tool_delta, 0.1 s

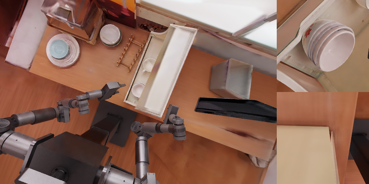R 196 1094 -128, -2 100 -1, -33 -1 -94, 80. L -128 1069 56, 63 76 20, 60 -62 50, 80. Camera 1236, 0 100 3, 100 0 0

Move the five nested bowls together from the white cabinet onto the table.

R500500500500500500500 L471508519500499501500
